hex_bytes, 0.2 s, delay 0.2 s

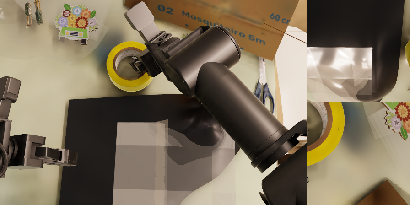R -20 885 361, -31 86 40, 79 -1 62, 53. L -171 760 91, 65 76 -2, 76 -65 -1, 13. Camera 913, 0 97 26, 100 0 0

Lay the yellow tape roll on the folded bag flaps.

81E7F680081B7EA7F5E3F800800800800800800DE4
